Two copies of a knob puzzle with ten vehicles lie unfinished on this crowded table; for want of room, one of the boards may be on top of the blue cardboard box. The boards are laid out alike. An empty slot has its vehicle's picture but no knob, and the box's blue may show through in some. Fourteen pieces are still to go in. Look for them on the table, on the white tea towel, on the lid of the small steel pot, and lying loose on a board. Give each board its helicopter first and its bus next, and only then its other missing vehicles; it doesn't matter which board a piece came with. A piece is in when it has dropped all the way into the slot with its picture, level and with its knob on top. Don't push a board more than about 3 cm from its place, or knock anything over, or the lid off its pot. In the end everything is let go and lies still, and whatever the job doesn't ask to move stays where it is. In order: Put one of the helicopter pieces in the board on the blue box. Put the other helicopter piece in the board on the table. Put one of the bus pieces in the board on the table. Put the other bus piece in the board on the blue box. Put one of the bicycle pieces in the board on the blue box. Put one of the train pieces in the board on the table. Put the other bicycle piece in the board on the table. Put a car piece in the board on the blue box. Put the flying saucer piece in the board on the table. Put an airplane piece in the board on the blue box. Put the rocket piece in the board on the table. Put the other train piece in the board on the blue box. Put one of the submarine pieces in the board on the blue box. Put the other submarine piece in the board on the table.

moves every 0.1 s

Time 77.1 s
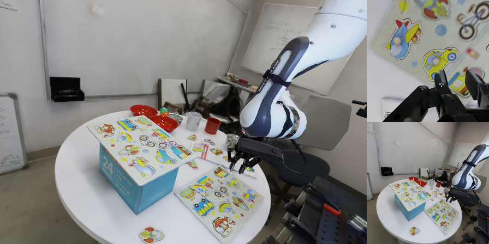C525 R581604389501600502402500520031e595440344

R523494521497517501500
R525496523496515501500
R527497525496514501500
R523498522497512501500
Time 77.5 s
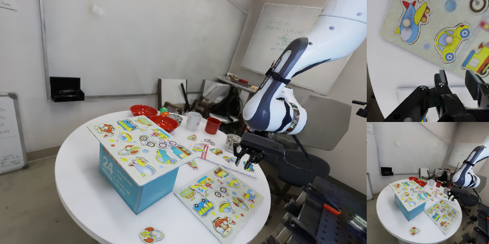C525 R589603397501600502405500532031e599440347

R525500525497508501500
R527502526497506501500
R523504522496503501500
R526505525496502500500
